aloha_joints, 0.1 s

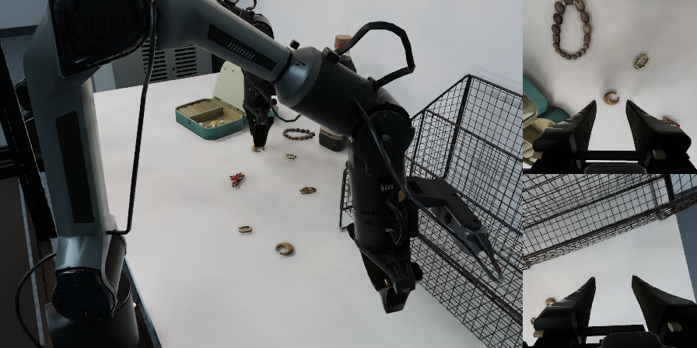R joints -20 95 -59 0 46 -1, 315 -411 89, 17 -6 -98, -34 -94 0, 59. L joints -26 128 -100 -2 64 -7, 398 99 35, -1 1 -100, -32 -95 0, 46. Camera -8 -715 507, 38 76 -53, 89 -45 0
[-0.460, 2.237, -1.739, -0.039, 1.124, -0.119, 0.46, -0.354, 1.659, -1.022, -0.004, 0.802, -0.018, 0.59]

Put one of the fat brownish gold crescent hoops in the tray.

[-0.458, 2.254, -1.693, -0.042, 1.052, -0.117, 0.47, -0.354, 1.659, -1.022, -0.004, 0.802, -0.018, 0.60]
